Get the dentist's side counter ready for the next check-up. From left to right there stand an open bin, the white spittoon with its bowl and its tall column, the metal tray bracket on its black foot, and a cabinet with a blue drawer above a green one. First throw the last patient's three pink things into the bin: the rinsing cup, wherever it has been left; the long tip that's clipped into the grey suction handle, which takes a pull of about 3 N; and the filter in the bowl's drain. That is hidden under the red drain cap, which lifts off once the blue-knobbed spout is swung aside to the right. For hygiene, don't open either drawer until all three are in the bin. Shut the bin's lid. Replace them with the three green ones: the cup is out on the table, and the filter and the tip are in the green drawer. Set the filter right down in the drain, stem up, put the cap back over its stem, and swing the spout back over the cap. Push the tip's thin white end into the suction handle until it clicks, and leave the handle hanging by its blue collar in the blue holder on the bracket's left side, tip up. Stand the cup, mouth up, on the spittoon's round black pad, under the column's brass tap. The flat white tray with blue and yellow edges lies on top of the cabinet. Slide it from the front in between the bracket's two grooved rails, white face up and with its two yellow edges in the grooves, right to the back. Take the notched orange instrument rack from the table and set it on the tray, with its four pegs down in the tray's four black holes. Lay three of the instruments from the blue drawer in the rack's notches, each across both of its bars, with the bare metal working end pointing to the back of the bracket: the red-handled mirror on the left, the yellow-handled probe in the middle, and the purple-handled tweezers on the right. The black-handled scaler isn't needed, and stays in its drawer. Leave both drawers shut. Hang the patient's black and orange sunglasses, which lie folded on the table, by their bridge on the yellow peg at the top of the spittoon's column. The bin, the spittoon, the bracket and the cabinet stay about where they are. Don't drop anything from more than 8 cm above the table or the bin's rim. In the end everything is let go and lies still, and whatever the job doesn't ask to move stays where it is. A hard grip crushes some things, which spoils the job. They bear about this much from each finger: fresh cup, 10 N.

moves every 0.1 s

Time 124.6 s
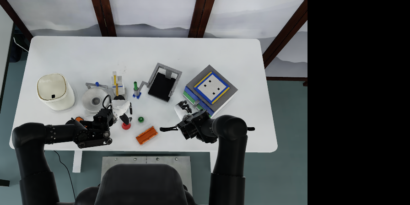C569 R553776345575561524434572523056e556671295 L480772336555583491508506600014e413685293

L528517499507517518500e560486514
L523510503508515516500e554487507
L517505505508512513500e544488502
L510501505505508509500e528492500
L504500502502504504500e511497499
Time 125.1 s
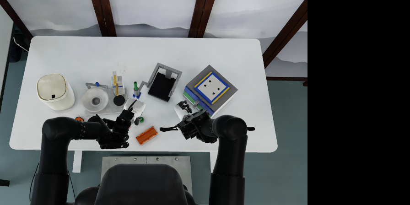C569 R553776345575561524434572523056e556671295 L488776338533594491527499596014e435679296

hold
hold
hold
hold
L501507500500500500518
L501514500500500500518
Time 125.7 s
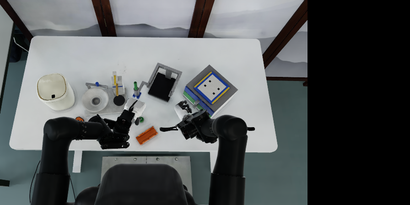C569 R553776345575561524434572523056e556671295 L489777338533594492527499596021e435680296

L500518499500500500510
L500518499500500500505
L500516499
L500513500
L500507500
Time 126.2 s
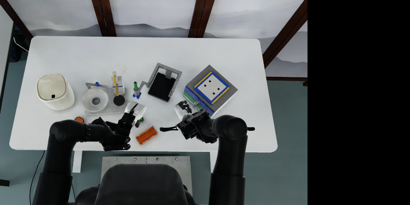C569 R553776345575561524434572523056e556671295 L489785338533594492527499596026e437686296

L500503500
L500501500500500500471
L500501500500500500471
L500501500500500500494
hold
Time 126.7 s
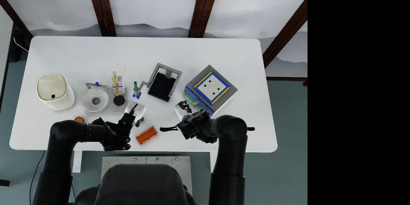C569 R553776345575561524434572523056e556671295 L489785338533594492527499596008e437686296

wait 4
L500491499e502488500
L500481499e501480500
L501474502
L499475502
L500484502
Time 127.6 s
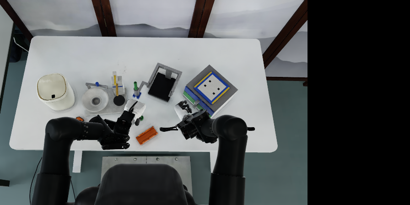C569 R553776345575561524434572523056e556671295 L489777338532594491528499596008e437679296

L500493502
L500498501
L501498501
L501498501
L501498501
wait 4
L494498501e495498500
L478495502499497501496e484492500
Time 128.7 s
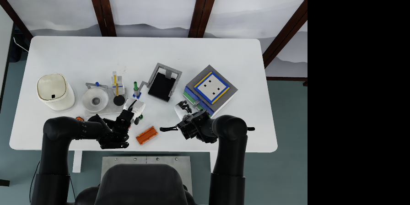C569 R553776345575561524434572523056e556671295 L487775338533594491527499596008e434677296

L460490501497495503496e472486499
L446486499496494504496e461481496
L442482496496493502496e455479491
L444482491496492501496e455479487
L451483487496493501496e459482485
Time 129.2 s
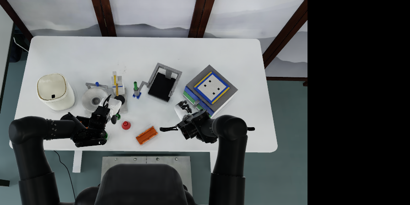C569 R553776345575561524434572523056e556671295 L461768335530595488515508599008e416668292

L463486486496495501496e467486485
L478491491498497500496e479492490
L492496497e492497495
hold
hold
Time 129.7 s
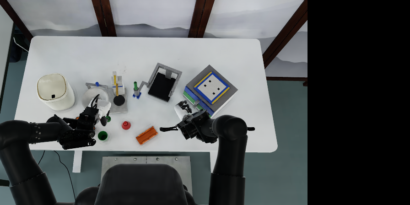C569 R553776345575561524434572523056e556671295 L453764332530594487511510599008e408665289

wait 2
L498501506501499500496e499502500
L491503522502496499496e498507501
L481505540504492498496e496513502
L470505550506488498496e494517502
L464505550506488498496e494519502
